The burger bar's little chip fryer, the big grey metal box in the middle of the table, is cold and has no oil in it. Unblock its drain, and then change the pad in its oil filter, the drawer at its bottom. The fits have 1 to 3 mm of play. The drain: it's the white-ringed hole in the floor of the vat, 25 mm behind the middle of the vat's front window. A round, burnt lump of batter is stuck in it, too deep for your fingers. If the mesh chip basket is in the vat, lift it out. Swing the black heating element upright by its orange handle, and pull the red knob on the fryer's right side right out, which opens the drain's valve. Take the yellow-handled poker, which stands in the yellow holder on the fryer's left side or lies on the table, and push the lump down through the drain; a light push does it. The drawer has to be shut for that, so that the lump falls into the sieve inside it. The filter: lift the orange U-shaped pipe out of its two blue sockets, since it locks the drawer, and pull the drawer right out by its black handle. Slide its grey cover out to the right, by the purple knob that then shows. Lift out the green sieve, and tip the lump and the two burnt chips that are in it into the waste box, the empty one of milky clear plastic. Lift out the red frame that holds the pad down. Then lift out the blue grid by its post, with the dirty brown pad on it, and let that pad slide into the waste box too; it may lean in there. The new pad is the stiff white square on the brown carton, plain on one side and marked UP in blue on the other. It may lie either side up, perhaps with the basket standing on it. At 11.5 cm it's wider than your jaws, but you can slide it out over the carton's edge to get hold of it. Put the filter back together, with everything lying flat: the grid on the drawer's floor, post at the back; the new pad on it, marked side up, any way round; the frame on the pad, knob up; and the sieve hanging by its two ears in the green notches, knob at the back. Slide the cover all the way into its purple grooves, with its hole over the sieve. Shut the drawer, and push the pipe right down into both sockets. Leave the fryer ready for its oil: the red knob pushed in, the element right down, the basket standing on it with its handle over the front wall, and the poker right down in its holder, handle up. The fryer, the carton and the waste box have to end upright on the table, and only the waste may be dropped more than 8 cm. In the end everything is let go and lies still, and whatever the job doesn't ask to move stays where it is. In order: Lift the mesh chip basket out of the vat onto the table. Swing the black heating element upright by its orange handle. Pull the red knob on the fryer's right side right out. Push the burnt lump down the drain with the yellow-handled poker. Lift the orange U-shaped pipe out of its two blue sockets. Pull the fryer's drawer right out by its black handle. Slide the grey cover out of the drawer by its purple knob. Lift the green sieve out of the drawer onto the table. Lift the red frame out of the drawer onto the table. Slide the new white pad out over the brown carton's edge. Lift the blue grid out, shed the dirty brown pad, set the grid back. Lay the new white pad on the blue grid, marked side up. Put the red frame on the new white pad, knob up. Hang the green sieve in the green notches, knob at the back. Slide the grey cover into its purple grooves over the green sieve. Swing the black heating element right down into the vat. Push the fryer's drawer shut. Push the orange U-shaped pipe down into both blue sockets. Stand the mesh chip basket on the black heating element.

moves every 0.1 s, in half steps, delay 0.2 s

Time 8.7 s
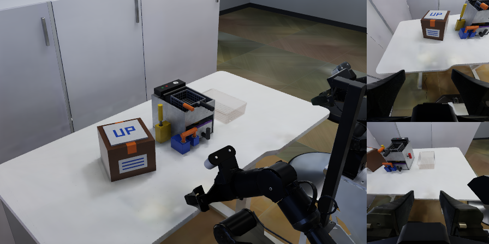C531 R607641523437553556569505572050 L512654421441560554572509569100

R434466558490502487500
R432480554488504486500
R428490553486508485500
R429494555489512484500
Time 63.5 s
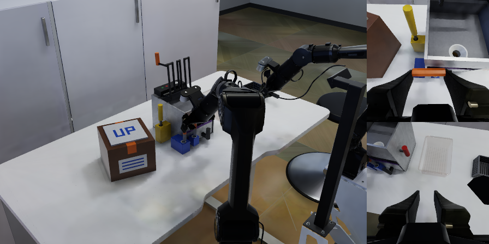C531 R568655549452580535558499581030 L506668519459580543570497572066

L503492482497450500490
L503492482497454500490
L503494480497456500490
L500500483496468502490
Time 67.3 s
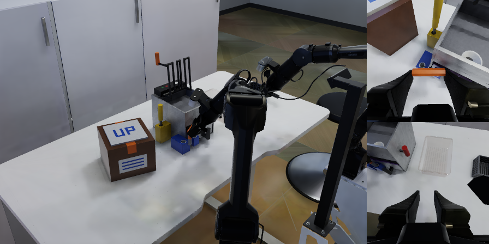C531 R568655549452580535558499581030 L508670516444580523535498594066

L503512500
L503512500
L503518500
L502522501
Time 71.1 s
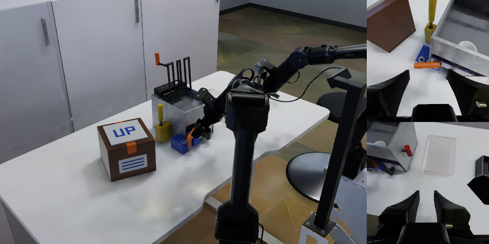C531 R563657547453581536558498581030 L512668514449583524542499591081

R424522478506502502500 L466498455486526489500
R422522471506500505500 L467494458491530488500
R422522464505498506500 L469492454493530490500
R424520461504498508500 L471490456496530489500
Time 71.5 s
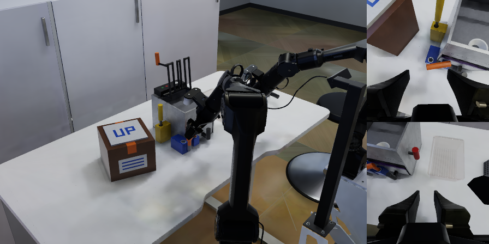C531 R553661543454580539559495580030 L508667507457587524552502585081

R426520455503496510500 L472488454499532492500
R430520450503496510500 L471486451500536493500
R439518455503496510500 L475486456504534495500
R443516453501494508500 L471480451508536499500
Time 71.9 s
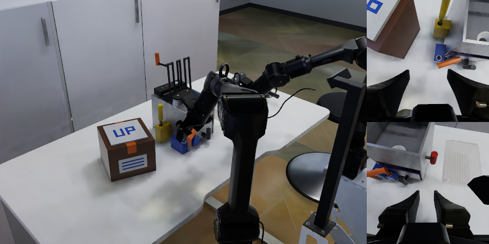C531 R542665536450577539558496581030 L503664500467590528565501576081

R447514453501494508500 L473478450512536501500
R461512466501496506500 L478482459510530503500
R471510476 L481484466511526506500
R479508482500498503500 L483486470511520508500
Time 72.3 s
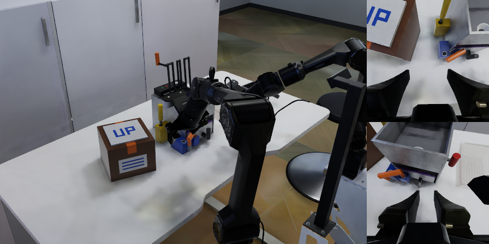C531 R534667528445574538555498583030 L498661491474589538579497562081

R482508487 L483486472510518510500
R484508488 L485488476510516507500
R486506492502498501500 L489490482508512506500
R491504496 L492492484508508506500
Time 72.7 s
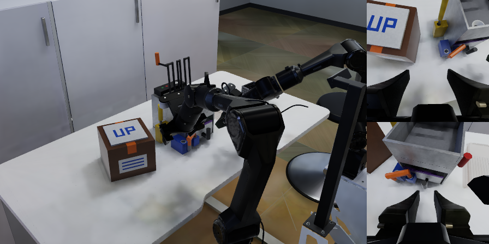C531 R531668524443573537554499584030 L495659486476586545585497552081

R493504500 L492492487506506505500
R496506499 L491492486505506506500
R497506500 L491492486505508506500
R499506502 L492494487505506506500
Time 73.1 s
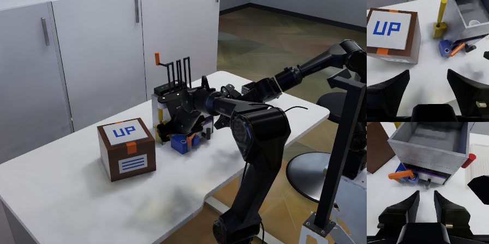C531 R530668523442572537553500585030 L494657483476583549588498547081

R498504503 L494496491505504504500
L496498495
hold
hold
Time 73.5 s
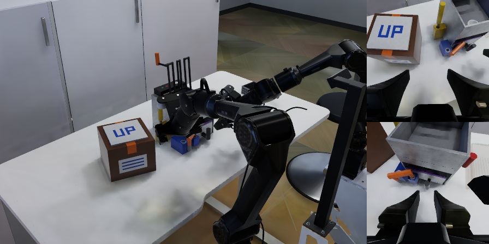C531 R529669523442573537553499585030 L493656482475582552590499544081

hold
hold
hold
hold
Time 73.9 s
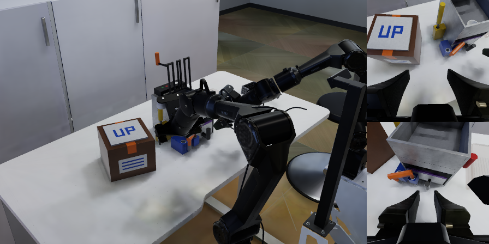C531 R529669523442573537553499585030 L493656481475582552590499544081

hold
hold
R488518509
R477532518
R477530518
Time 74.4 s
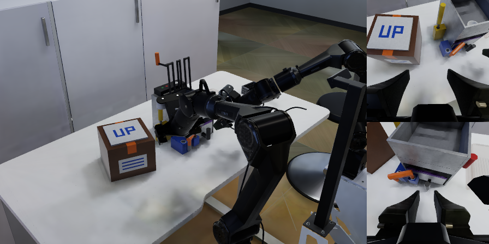C531 R529669523442573537553499585030 L493656481475581553590499544081

R475526516
R476522515
R476522515
R480518513
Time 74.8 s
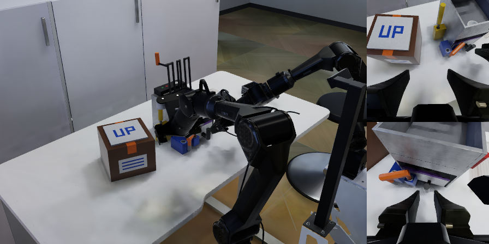C531 R526675525443573538553498585030 L493656481475581553590499544081

R484512511
R487510510
R487510510
R487510510
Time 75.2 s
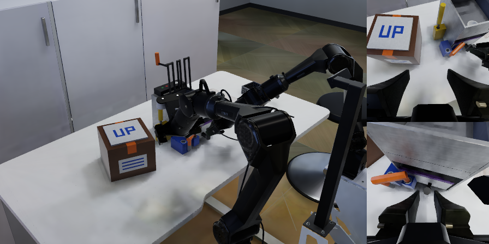C531 R523678527443573538553498585030 L493656481475581553590499544081

R487510510
R491508508
R494504505
R496500505
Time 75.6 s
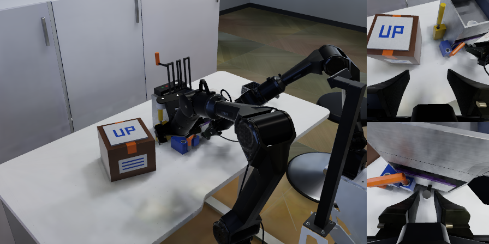C531 R521680528443573537553498585030 L493656481475581553590499544081

R498498503
R498498503
R498498503
hold
hold
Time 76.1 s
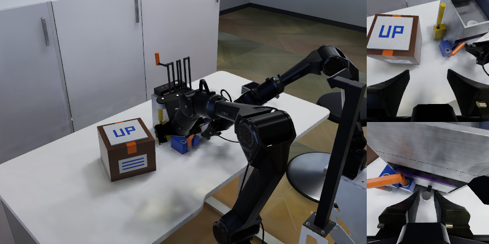C531 R521680528443573537553498585030 L493656481475581553590499544081

hold
hold
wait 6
R500500500500500500479
R500500500500500500479
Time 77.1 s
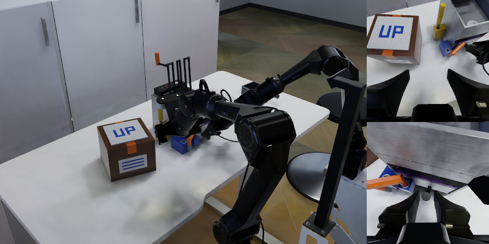C531 R521680529442573537553499585030 L493656481475581553590499544081

R500500500500500500490
R500500500500500500493
R500500500500500500493
R500500500500500500493
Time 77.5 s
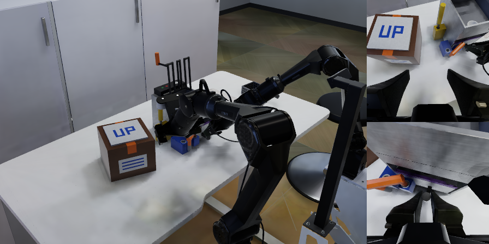C531 R520680529442573537553499585017 L493656481475581553590499544081

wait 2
R520502480
R540502457
R558502439
R568502429500502497490
R553502445
R553502445
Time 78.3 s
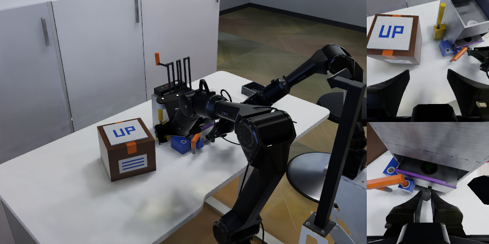C531 R525680523442572537553499585017 L493656481475581553590499544081

R557502440
R551502448
R553502445
R557502440
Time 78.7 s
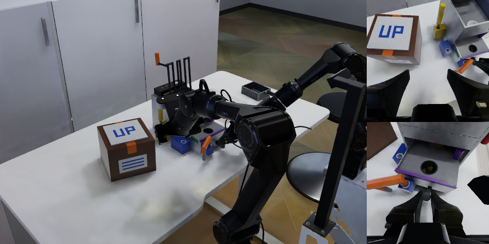C531 R533680514442573537553499585017 L493656481475581553590499544081

R549502451
R546502455
R545500454
R545500454
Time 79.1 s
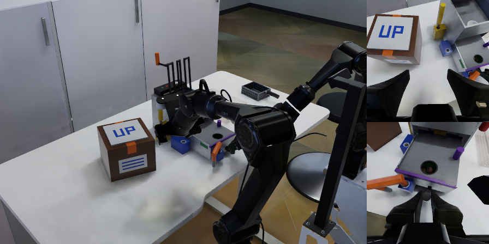C531 R541680506443573537553499585017 L493656481475581553590499544081

R542502457
R536500465
R534500468
R524500478
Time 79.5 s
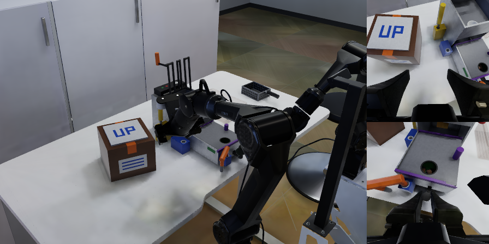C531 R546680500443573538554499584017 L493656481475581553590499544081

R520500483
R519500482
R519500482
R514500488
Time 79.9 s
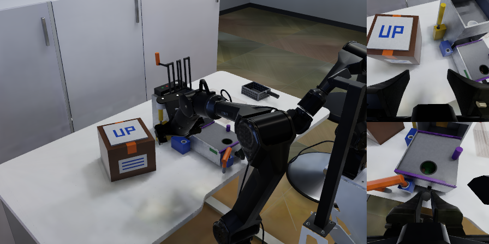C531 R547680499443572539555499584017 L493656481475581553590499544081

R508500493
R505500496
R504500498
R504500498498498499518
R505500496498498499518
R505500496498498499513
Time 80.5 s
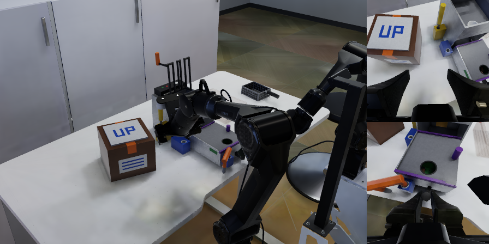C531 R547680499443572539555499584019 L493656481475581553590499544081

R506500499
R506498502
R506498502
R504500501
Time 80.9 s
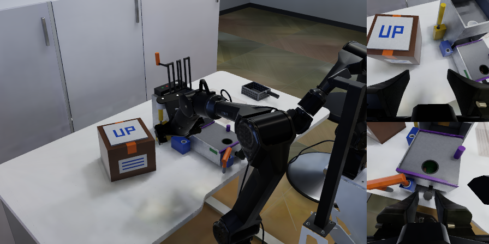C531 R547680498442573537554499584033 L493656481475581553590499544081

R512472497
R520444493
R525444516505498484500
R522456541506496469500
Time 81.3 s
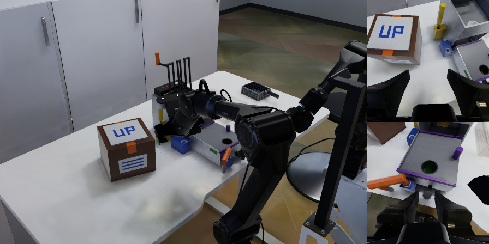C531 R548678498443573537554500584033 L493656481475581553590499544081

R517480560504488458500
R514494565499484454500
R505496561492474461500
R498490556485466466500
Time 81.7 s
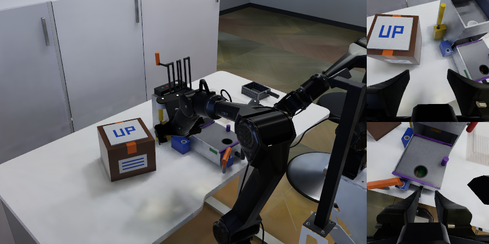C531 R551672504453581536550490586033 L493656481475581553590499544081

R486480552483460480500
R476470549480454490500
R467460548485454504500
R460454547489454512500
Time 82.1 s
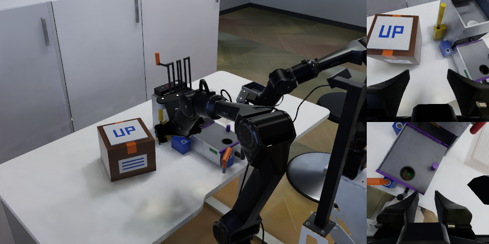C531 R552669515463590523533490594033 L493656481475581553590499544081

R464458538494462515500
R470466533496470515500
R481482518498482509500
R488492509499492504500
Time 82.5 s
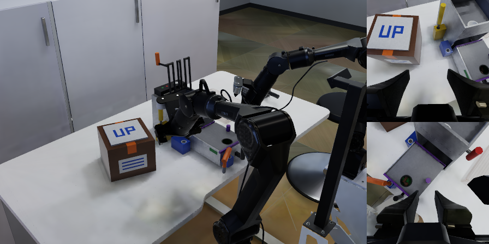C531 R547662523454588508511497599033 L493656481475581553590499544081

R490500503
R493502502
R493502502
R493502502
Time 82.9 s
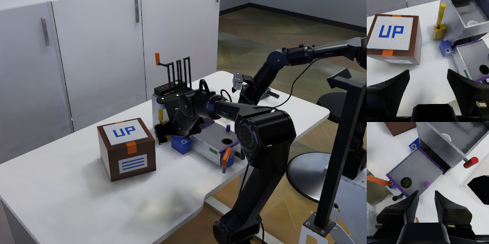C531 R545660524451587505505498600033 L493656481475581553590499544081

R495502504
R496500502
hold
hold
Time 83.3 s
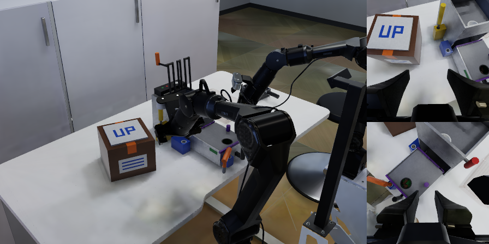C531 R545660524451587504506498600033 L493656481475581553590499544081

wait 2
R490522500
R479542502
R470558500
R467564498
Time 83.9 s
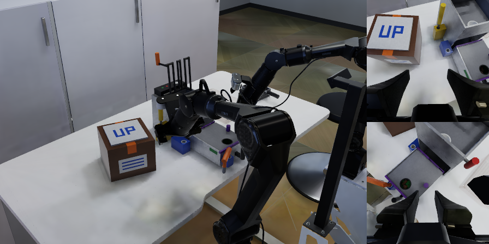C531 R544661525451587504506498600033 L493656481475581553590499544081

R472556497
R478546496
R486528495
R494514495
